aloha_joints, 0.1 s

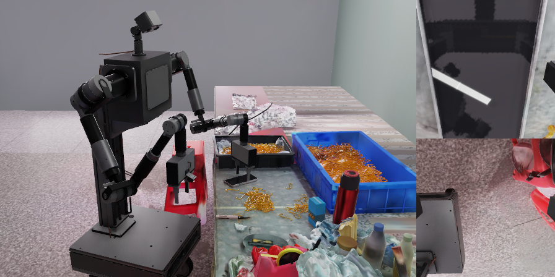R joints 126 -73 -82 -107 16 145 -2, 394 -426 173, 0 1 -100, -2 -100 -1, 82. L joints -114 -104 136 -84 -8 110 -100, 484 109 34, 0 0 -100, 78 -63 0, 82. Camera 959 -1672 896, -33 88 -34, 94 35 0
[-1.985, -1.811, 2.367, -1.470, -0.146, 1.921, -1.754, 1.00, 2.207, -1.273, -1.438, -1.865, 0.279, 2.527, -0.033, 1.00]

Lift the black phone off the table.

[-1.980, -1.807, 2.372, -1.471, -0.143, 1.912, -1.752, 1.00, 2.207, -1.273, -1.438, -1.865, 0.279, 2.527, -0.033, 0.99]
